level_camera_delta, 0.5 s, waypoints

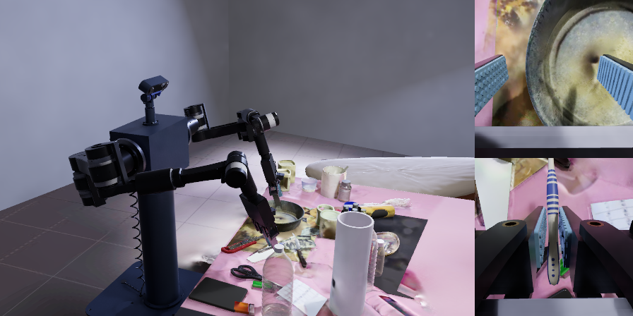R 115 753 1251, 34 91 22, 56 -1 -83, 11. L 182 819 1703, 31 95 -5, -16 0 -99, 82. Base. Camera 880, 0 34 94, 100 0 0

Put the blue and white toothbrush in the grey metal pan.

R500500500500500500495 L498516487501499500502 B500500500
